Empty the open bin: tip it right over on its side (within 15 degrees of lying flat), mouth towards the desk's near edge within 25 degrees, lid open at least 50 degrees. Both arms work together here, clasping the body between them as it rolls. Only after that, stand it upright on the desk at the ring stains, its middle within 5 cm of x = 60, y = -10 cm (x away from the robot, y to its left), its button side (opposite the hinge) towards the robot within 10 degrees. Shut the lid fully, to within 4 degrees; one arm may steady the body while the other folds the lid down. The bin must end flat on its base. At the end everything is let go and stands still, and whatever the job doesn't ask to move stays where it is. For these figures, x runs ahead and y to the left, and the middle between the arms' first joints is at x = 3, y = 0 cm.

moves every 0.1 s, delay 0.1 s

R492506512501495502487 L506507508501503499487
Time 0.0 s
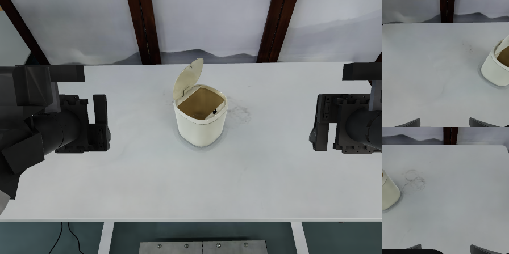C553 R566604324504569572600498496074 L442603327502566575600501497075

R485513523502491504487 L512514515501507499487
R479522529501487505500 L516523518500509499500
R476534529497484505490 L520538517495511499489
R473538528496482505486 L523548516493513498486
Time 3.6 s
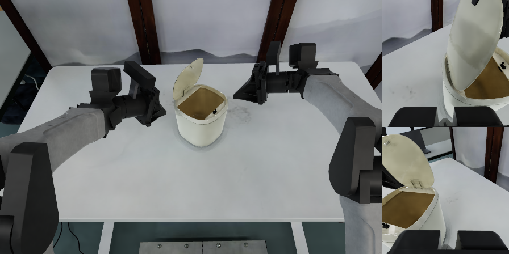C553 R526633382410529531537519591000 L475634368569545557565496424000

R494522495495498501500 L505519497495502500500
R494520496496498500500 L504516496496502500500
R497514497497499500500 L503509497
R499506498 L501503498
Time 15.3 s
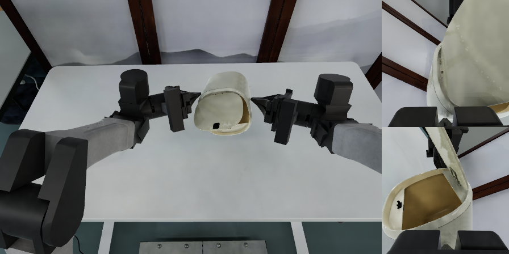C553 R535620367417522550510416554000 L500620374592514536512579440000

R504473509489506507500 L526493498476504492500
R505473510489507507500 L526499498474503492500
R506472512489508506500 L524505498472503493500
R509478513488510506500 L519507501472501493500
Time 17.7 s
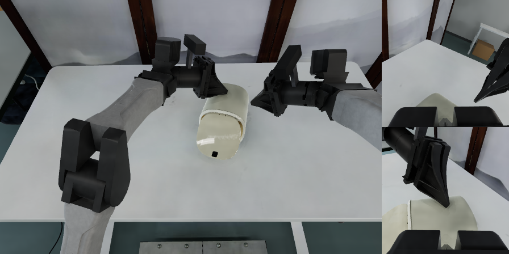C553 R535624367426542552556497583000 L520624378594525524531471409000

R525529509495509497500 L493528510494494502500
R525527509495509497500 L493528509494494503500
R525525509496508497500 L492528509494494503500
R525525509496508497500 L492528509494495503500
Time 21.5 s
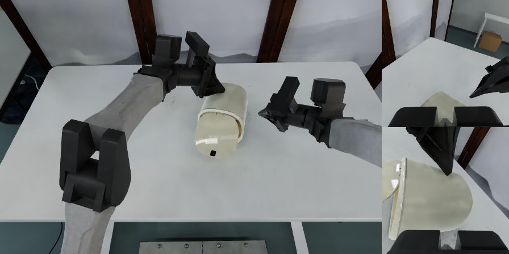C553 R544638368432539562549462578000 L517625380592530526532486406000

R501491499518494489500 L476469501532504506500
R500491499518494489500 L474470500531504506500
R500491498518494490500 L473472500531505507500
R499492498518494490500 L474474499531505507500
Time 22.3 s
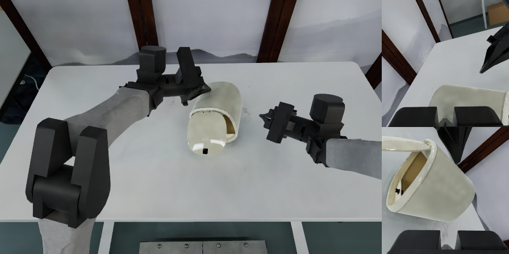C553 R545639368432531566532431565000 L507626381591526533521540411000

R496497497516493490500 L478488494529507507500
R496502496515493490500 L480490493528507507500
R496505496515492490500 L482493491528508507500
R495509497514492490500 L484496490527508507500
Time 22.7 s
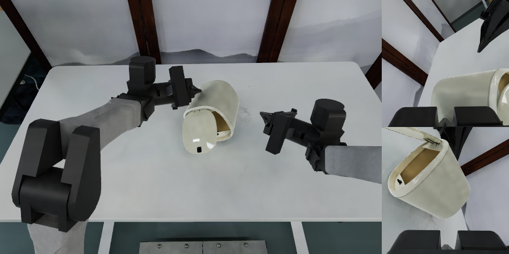C553 R545636368431525568521417552000 L500628383590524536513565425000

R496514496512493490500 L487498489526509507500
R496516495512493490500 L490499488526509506500
R497515495512493490500 L492499489527509506500
R496514496513493490500 L495503489527509507500
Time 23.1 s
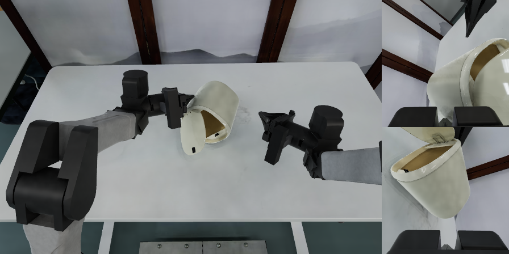C553 R544637368429521567510409539000 L495632382590521538504582443000

R496514496513493490500 L495508490526509507500
R496514496513493490500 L496514491525509507500
R496514496512493490500 L497519491523509507500
R496512496508495492500 L499513490517507505500
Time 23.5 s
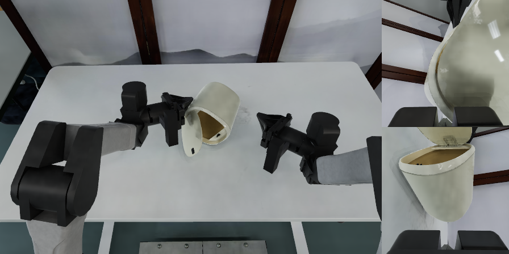C553 R542639368427517566500403525000 L494636382591518538495594468000

R497510496505496494500 L501507490513506504500
R497508497504497496500 L503499492511505502500
R497509497503497497500 L504496494510505501500
R498511497502498498500 L503499494508505501500
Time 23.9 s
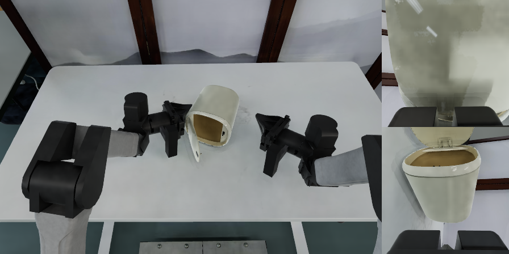C553 R542639368426516565494402518000 L494642381591518537490597479000

R498511497501498498500 L503500493507504501500
R498511497 L504498493507504501500
R497511496501498498500 L505497493507504501500
R498510497 L505495494506504500500
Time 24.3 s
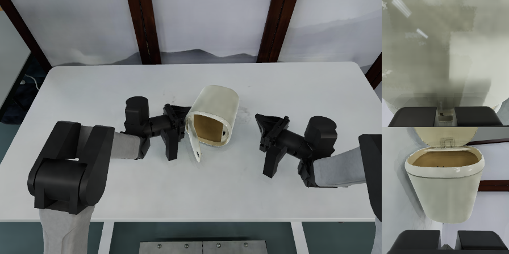C553 R542640368425516565493401515000 L494645381591518537488598483000

R498510496 L504494494505504500500
R498510497 L504492494503504499500
R498509497 L504490494503504499500
R499507497 L504489494503504499500
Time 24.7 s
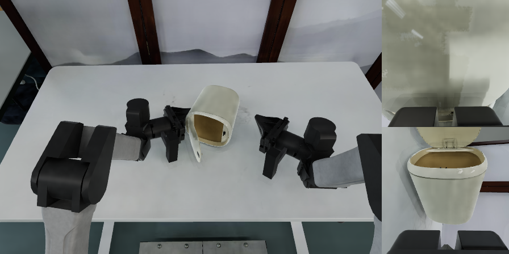C553 R541641368425516564492401515000 L494647381591518537487598485000

R499504498 L504488494503504499500
L504489494503503499500
L503490495503502499500
L502491497
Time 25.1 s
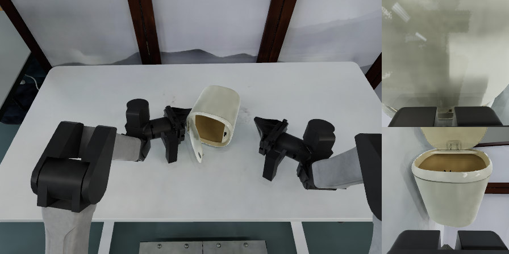C553 R541643367425516564491402515000 L495646380592517535488598486000

L502490499
L501490500
L501490500
L501490501
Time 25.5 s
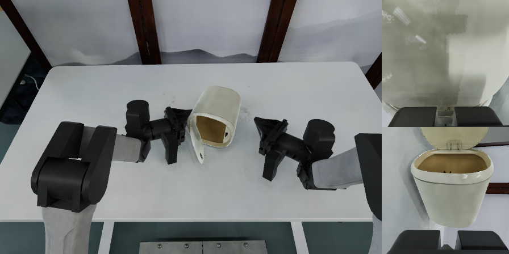C553 R541643367425517564491402515000 L495647379592516534488598486000

L500490501
L500491502
L499493502
L498497502
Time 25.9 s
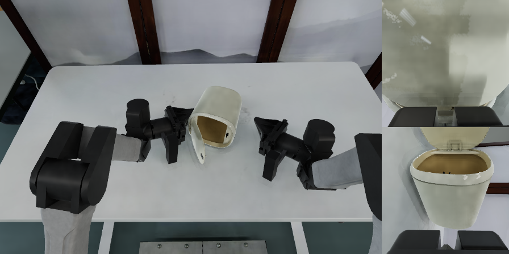C553 R541643367425517564491402515000 L496645379593516534488598487000

L498500501
L498500501
hold
L498501501
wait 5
R495494487500501501514
R490488475500502503508
R493488477499503503506
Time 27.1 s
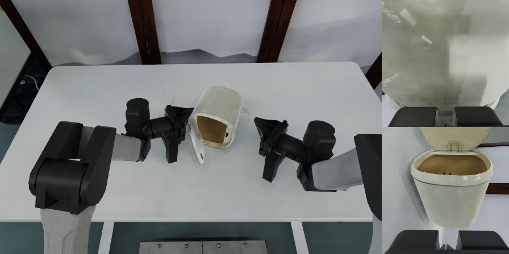C553 R541643365425516564491401515007 L496644379593515534488599488000

R488474478502504504504
R485465477505505504511
R488471482503504504500
R486474481501505505506
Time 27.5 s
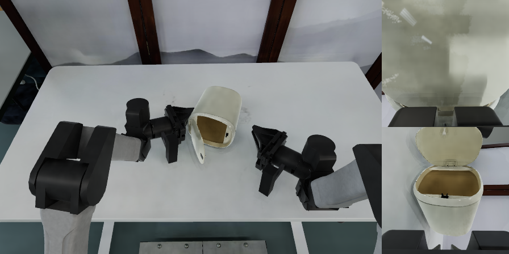C553 R537640356425514565495401515014 L496644379593515534488599488000

R484473479502507506510
R486474483502506505500
R482474486502507506505
R480472487502510507505
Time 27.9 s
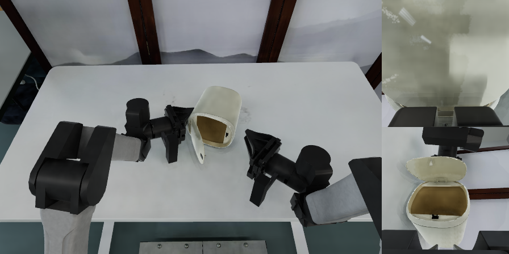C553 R530636349426510567499401514024 L496644379593515534488599488000

R484476490502508506500
R483477498503509507500
R485479504503510507500
R482481504502510507500
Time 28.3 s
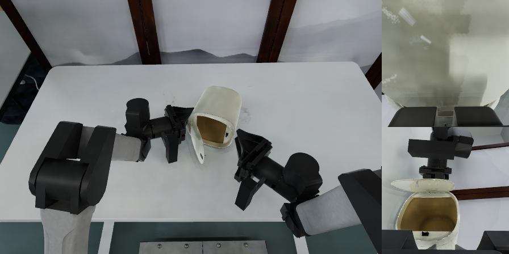C553 R522631346429505571504401512028 L496644379593515534488599488000

R489485504501508506500
R493484510502507505500
R494484513502506504500
R490484514503504503500
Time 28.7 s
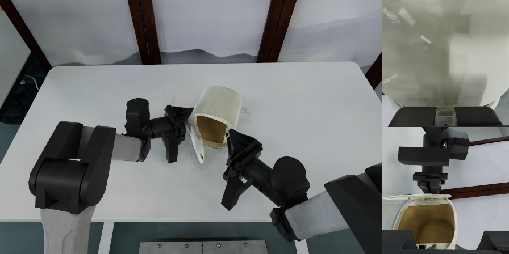C553 R518630346433503574509401512028 L496644379593515534488599488000

R489488512502503502500
R490493511
R491495510
R491494509
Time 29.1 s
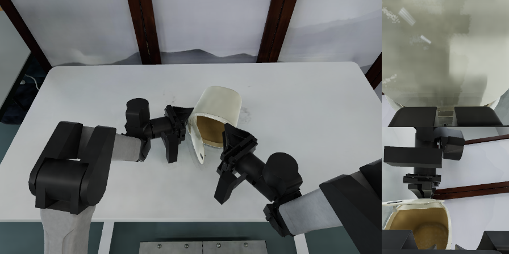C553 R515628348434501575510401510028 L496644379593515534488599488000

R491493509500502502500
R492493508
R494493507
R496494506
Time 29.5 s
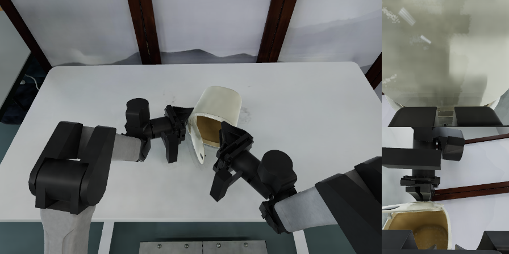C553 R513627350435501576510401510028 L496644379593515534488599488000

R497494505
R496494504
R496495504
R497494503
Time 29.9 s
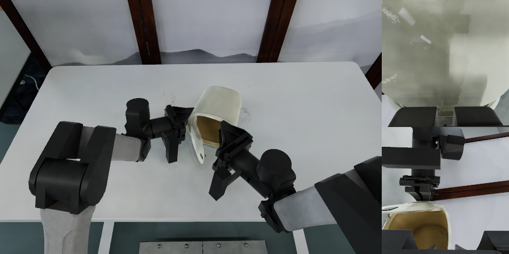C553 R513627350435501576511401510028 L496644379593515534488599488000

R499496502
R500498501
R500498501
R499498500
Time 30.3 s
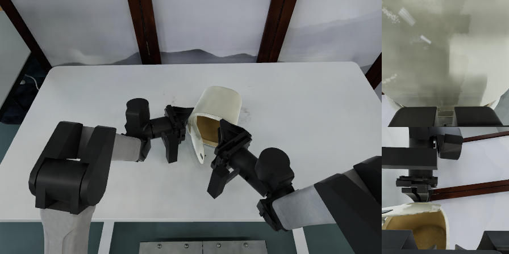C553 R512626351436500577511401510028 L496644379593515534488599488000

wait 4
R496499508
R493498515
R493498516
R494503513
R494507511
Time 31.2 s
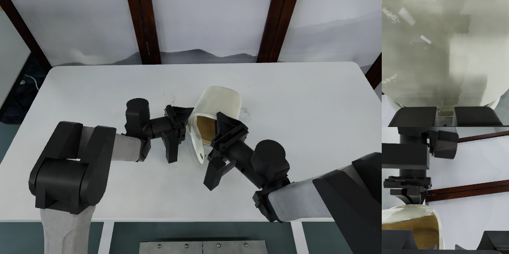C553 R510624355436499577512401508028 L496644379593515534488599488000

R494507511
R495506510
R497505506
R498505506
